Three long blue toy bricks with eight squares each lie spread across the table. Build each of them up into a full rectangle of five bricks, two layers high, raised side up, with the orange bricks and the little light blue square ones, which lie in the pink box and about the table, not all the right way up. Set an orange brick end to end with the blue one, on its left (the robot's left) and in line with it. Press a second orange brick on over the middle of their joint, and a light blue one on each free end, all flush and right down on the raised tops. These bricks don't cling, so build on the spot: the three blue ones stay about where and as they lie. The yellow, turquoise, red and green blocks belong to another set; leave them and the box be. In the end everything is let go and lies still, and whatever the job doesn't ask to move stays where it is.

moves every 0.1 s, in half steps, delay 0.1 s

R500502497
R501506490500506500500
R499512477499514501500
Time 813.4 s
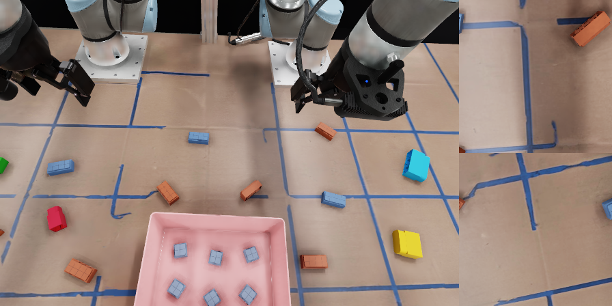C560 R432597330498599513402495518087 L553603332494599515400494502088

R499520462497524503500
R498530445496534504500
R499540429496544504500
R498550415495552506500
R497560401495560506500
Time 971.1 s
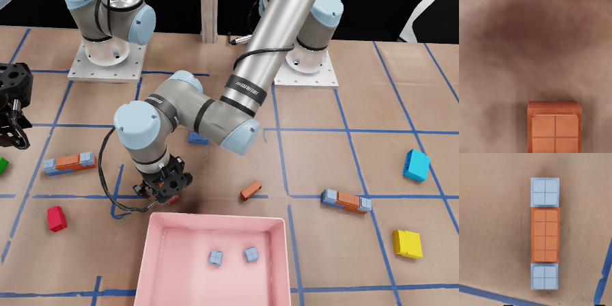C560 R390636334500600500526500403050 L468675317500600500425500434050

L503510500
L503510500
L503510500
L503510500
L503510500
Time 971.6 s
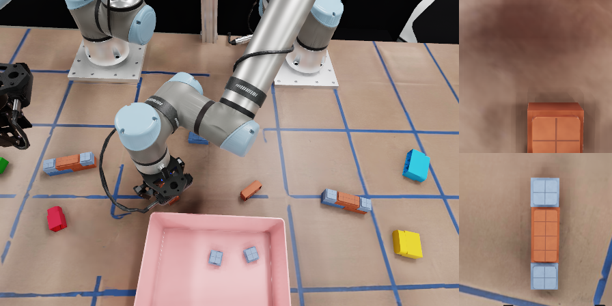C560 R390636334500600500526500403050 L468676317500600500425500434050

L503508500
L501506499
L501504499
hold
hold
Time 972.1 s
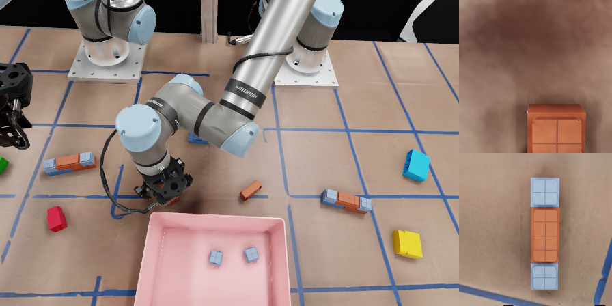C560 R390636334500600500526500403050 L468677317500600500425500434050

hold
hold
hold
L500498500500500500460
L500498500500500500460
L500498500500500500460
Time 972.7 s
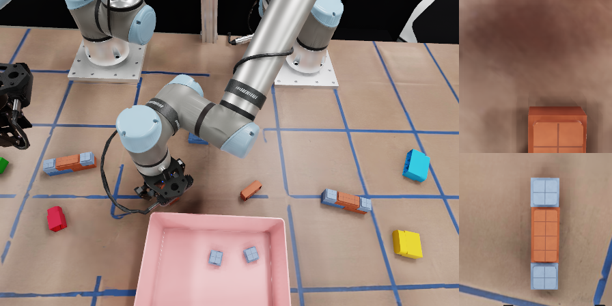C560 R390636334500600500526500403050 L468677317501600500425500434050

hold
L500486500500500500461
L500474500500500500468
L500464500500500500468
L500454500500500500468
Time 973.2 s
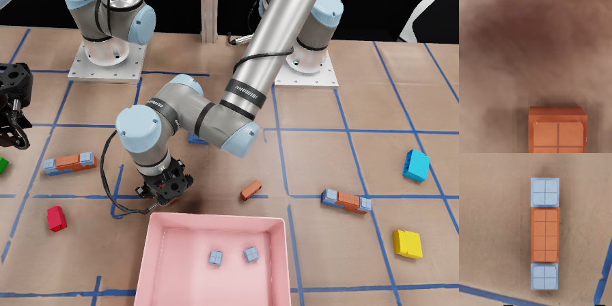C560 R390636334500600500526500403050 L468677317501600500425501434032

L500462500
L500472500
L500482500
L500488500
L499494499
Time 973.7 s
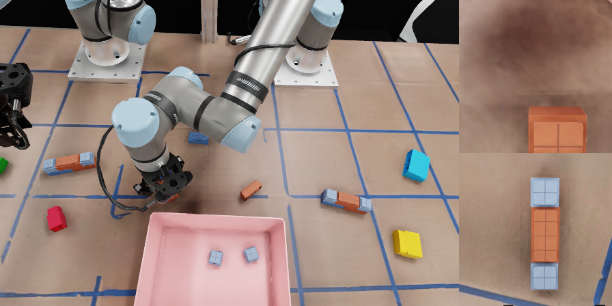C560 R390636334500600500526500403050 L468672317501600500425501434032

hold
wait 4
L501502501
L503502503500504500490
L507502507500510500490
L512500511500518500490
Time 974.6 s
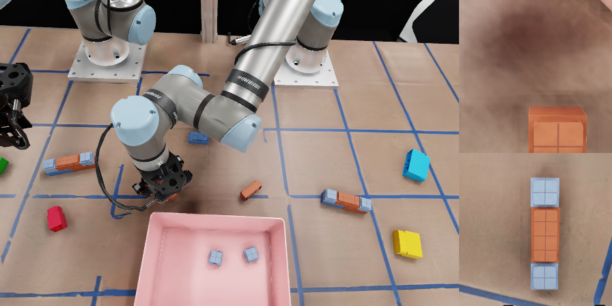C560 R390636334500600500526500403050 L468671316501600500425500434032

L516496515500524500490
L521494516500532500490
L525492520500540500490
L528492525500546500490
L533490529500554500490
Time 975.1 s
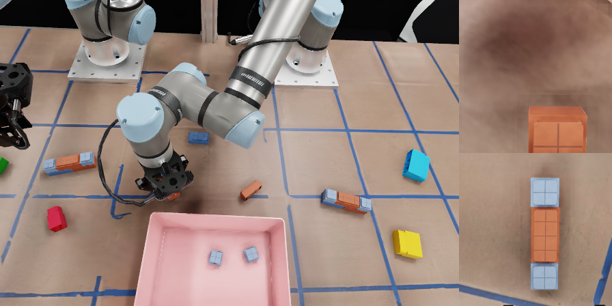C560 R390636334500600500526500403050 L470671319501600500417500445032

L536490532500560500490
L540490536500564500490
L543490539500570500490
L545490543500574500490
L548490545500578500490
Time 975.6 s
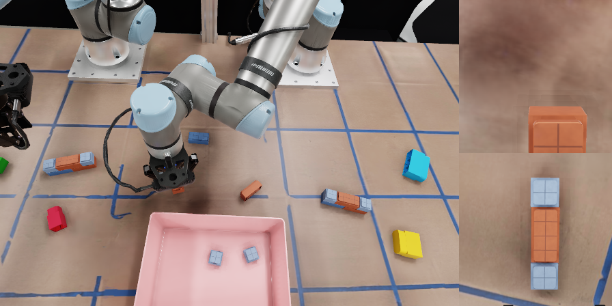C560 R390636334500600500526500403050 L475670323500600500404500473032

L550490550500582500490
L553490552500584500490
L554492554500586500490
L554492556500588500490
L554494559500590500490
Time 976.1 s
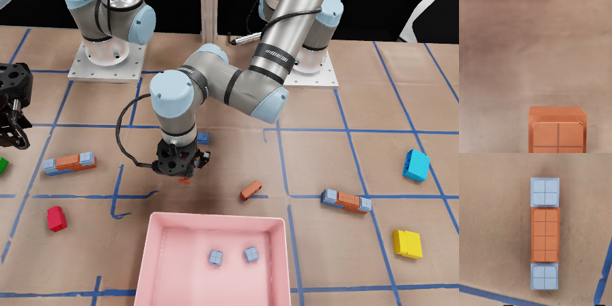C560 R390636334500600500526500403050 L482668330500600500401500511032

L554494559500590500490
L555494562500590500490
L555496562501590499490
L553496564501590499490
L552498562501588499490
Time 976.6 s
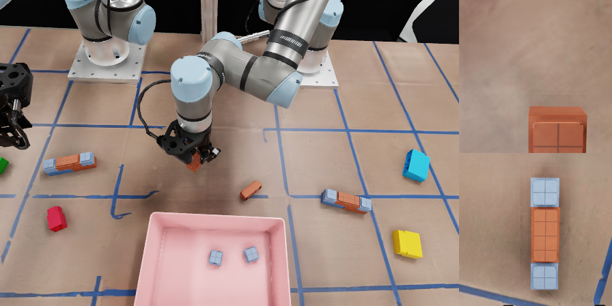C560 R390636334500600500526500403050 L490667339500600500419500559032

L552500562500586500490
L550500561500584500490
L549502560500580500490
L546502557500576500490
L544502556500572500490
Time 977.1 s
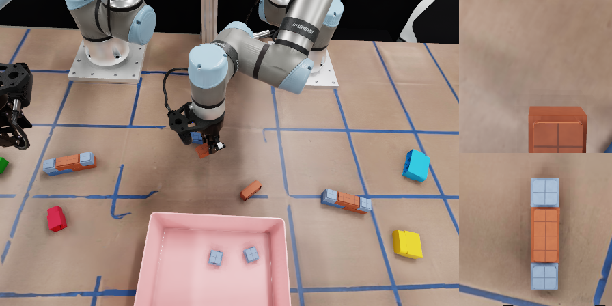C560 R390636334500600500526500403050 L498667348500600500452500588032

L541502553500568500490
L537502549500562500490
L534502546501558501490
L529502542501552501490
L526502537500544500490
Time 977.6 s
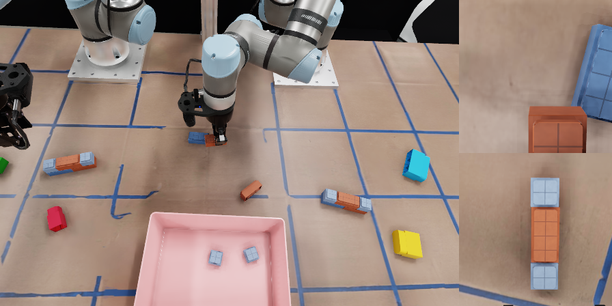C560 R390636334500600500526500403050 L504668356500600500485500599032

L522502530500536500490
L518502524500528500490
L514502518500520500490
L509502511500514500490
L505502507500508500490
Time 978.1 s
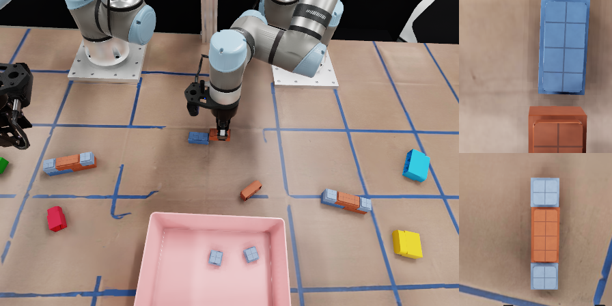C560 R390636334500600500526500403050 L507668360500600500503500600032

L503500505
L503500503
hold
hold
hold
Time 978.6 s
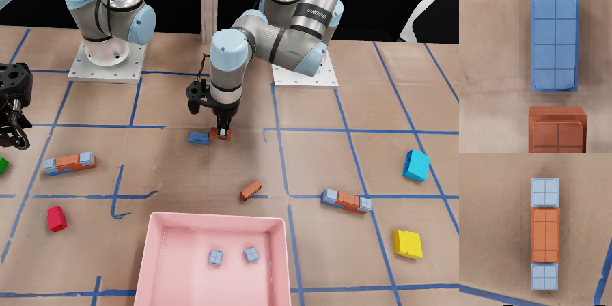C560 R390636334500600500526500403050 L507668361500600500506500600032

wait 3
L497508500
L496514502
L495520503
L495522503
L496522504
L496522504
L497522503
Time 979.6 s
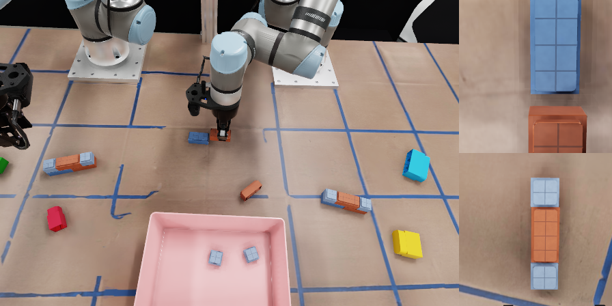C560 R390636334500600500526500403050 L507670361500600500506500600032

L497522503
L499520501
L499518501
L499516501
L499514501
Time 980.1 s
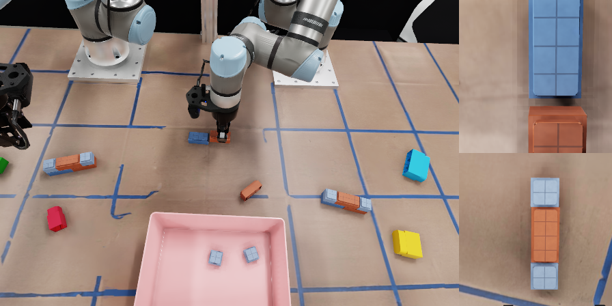C560 R390636334500600500526500403050 L507673361500600500506500600032

L499514501
L499512501
L499512501
L499512501
L499512501
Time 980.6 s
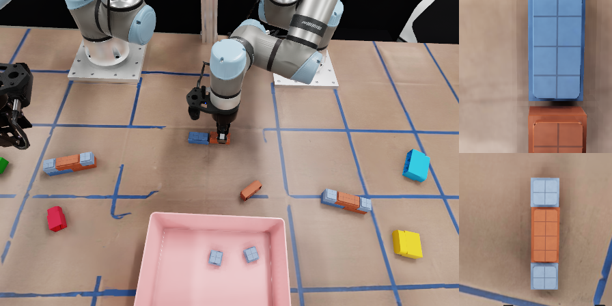C560 R390636334500600500526500403050 L507674361500600500506500600032

L499512501
L496510502
L496510502
L494510500
L493510502
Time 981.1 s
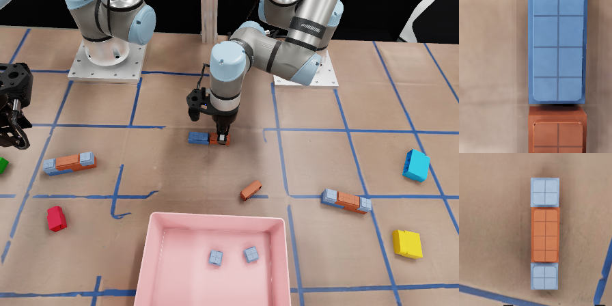C560 R390636334500600500526500403050 L507676361500600500506500600032

L493508502
L493508502
L494506500
L496504499
L496502499
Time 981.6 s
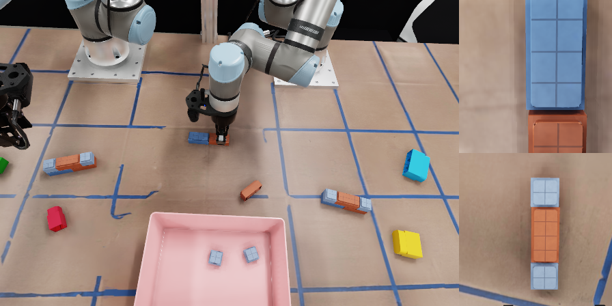C560 R390636334500600500526500403050 L506677361500600500506500600032

L496502499
hold
hold
hold
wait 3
L503500500501498499518
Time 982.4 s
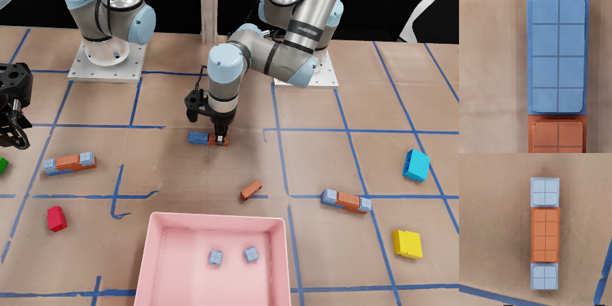C560 R390636334500600500526500403050 L505677361500600500506500600032

L503500500501498499518
L501498501501498499518
L501500501500500500518
L500488500500500500517
L500476500
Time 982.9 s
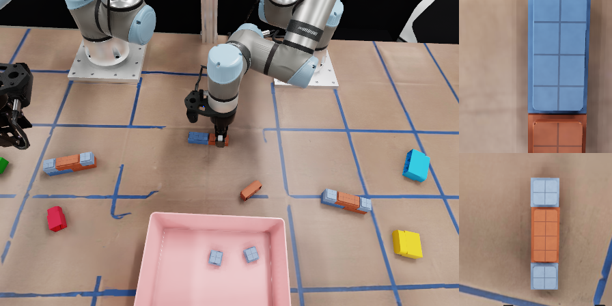C560 R390636334500600500526500403050 L506677361500600500505500600049

L500464500
L499454499
L499450499
L499448499
L499448499
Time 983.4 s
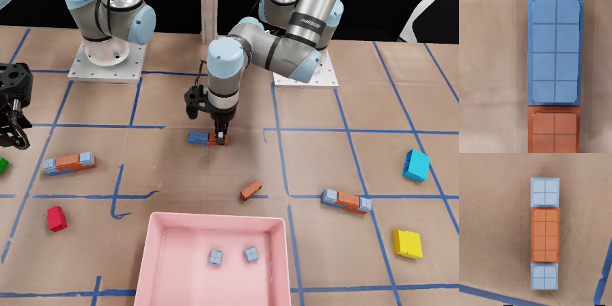C560 R390636334500600500526500403050 L506672361500600500505500600050

L499448499
L500448500
L500448500
L500448500
L499448499
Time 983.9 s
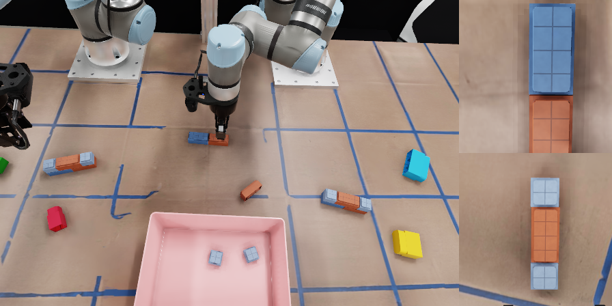C560 R390636334500600500526500403050 L506666361500600500505500600050

L499460499
L499472499
L499482499
L499490499
L499494499
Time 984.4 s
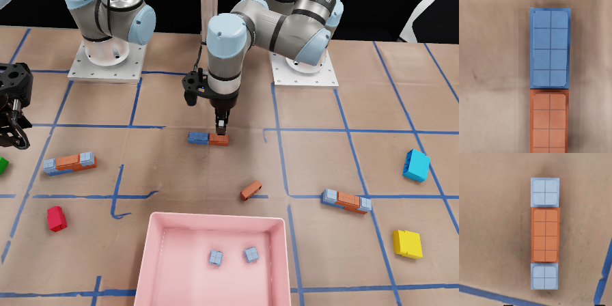C560 R390636334500600500526500403050 L506660361500600500505500600050

hold
hold
hold
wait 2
L503506494499502499500
L510512480494510495500
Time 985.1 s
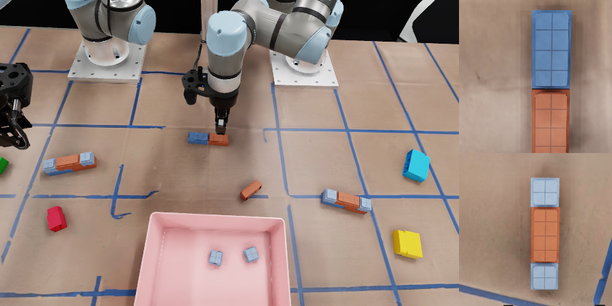C560 R390636334500600500526500403050 L506659361500600500506500600050

L520522456487522488500
L531530429479536479500
L543536401468550469500
L553538378464560460500
L560536361460568451500
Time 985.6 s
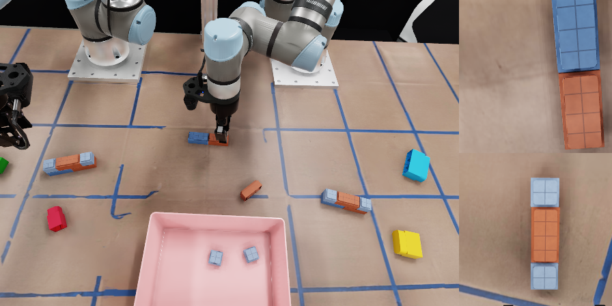C560 R390636334500600500526500403050 L509662353507599491519508598050

L565530355460570443500
L570522356461570436500
L572514366463566430500
L570504380468560428500
L565498397473552431500
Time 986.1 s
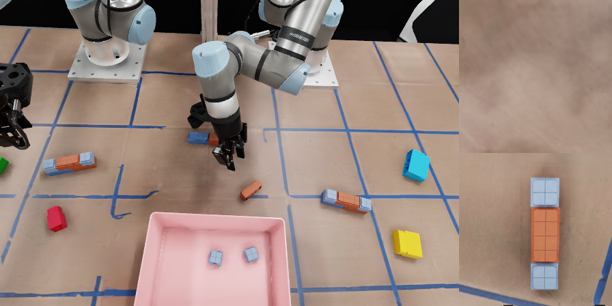C560 R390636334500600500526500403050 L518666332527590465556515581050

L558492417477544436500
L549490436484534446500
L536490457488524460500
L524494473493514472500
L513496485496508483500
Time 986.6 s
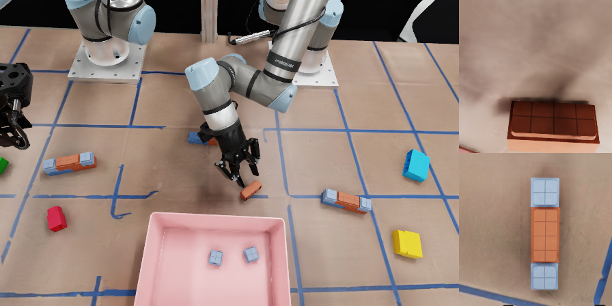C560 R390636334500600500526500403050 L527665320542574448575503566050

L507498493498504490500
L504500496
hold
hold
hold
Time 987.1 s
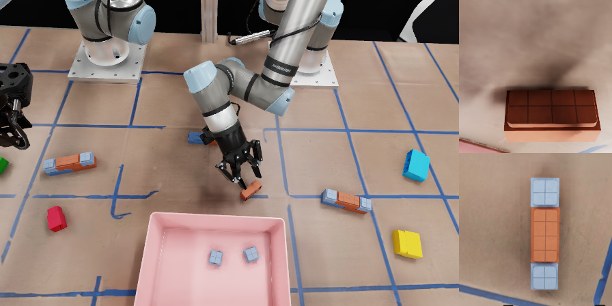C560 R390636334500600500526500403050 L528665318545571445577500563050

hold
hold
hold
L499500501500500503533
L499500501500500503534
L500508500500500503534
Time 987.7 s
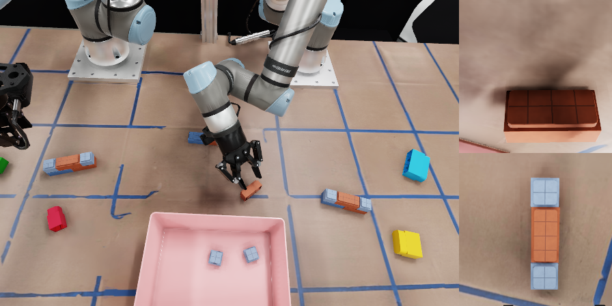C560 R390636334500600500526500403050 L528665318545570445577500563050

L501514499499500501534
L504518496500498500522
L504520496500498500507
L503522497
L503520497
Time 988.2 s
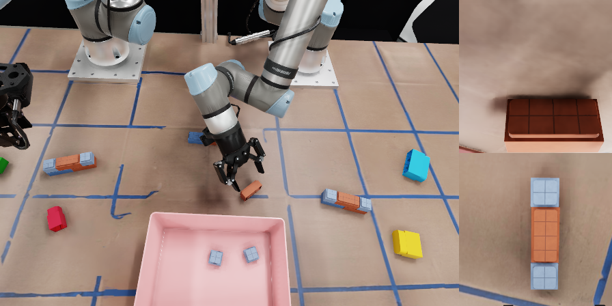C560 R390636334500600500526500403050 L528667318545571446577500564083

L503520497
L503520497
L503518497
L503518497
L501516499
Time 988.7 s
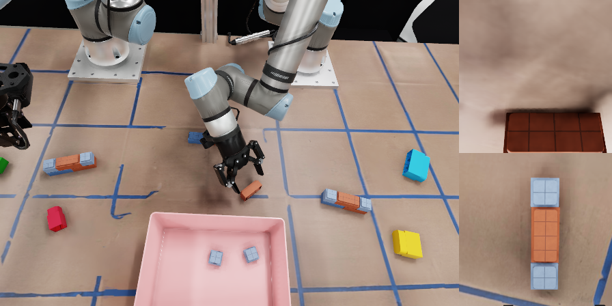C560 R390636334500600500526500403050 L528670318545571446577500564083

L501514499
L501514499
L501512499
L501512499
L501510499
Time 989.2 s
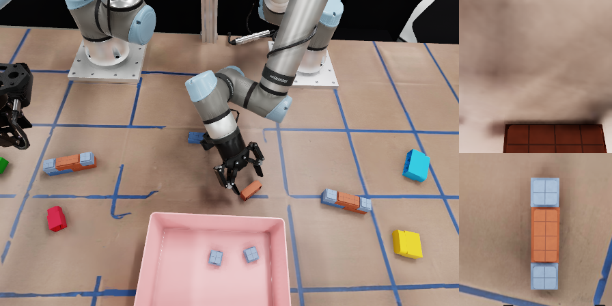C560 R390636334500600500526500403050 L528672318545571446577500564083

L501510499
L501510499
L501508499
L501508499
L501508499
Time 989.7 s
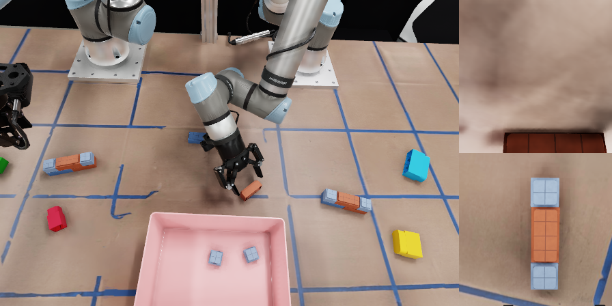C560 R390636334500600500526500403050 L528673318545571446577500564083

L501508499
L501508499
L501508499
L501508499
L501506499
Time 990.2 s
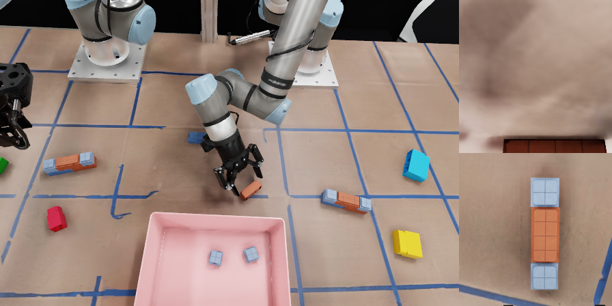C560 R390636334500600500526500403050 L528675318545571446577500564083

L501506499
L501504499
hold
hold
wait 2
L501500499500500500460
